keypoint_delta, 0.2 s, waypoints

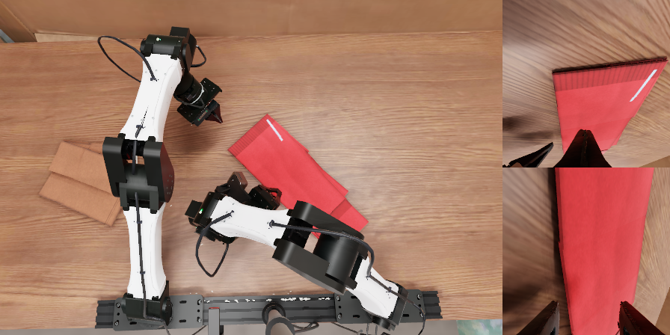R 49 862 221, 56 64 52, 46 -77 45, 35. L -85 795 401, 46 88 -14, 66 -23 72, 0. Camera 906, 0 94 33, 100 0 0

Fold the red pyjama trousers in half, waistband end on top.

R489490490500504498504496502 L500500500500500500500500500
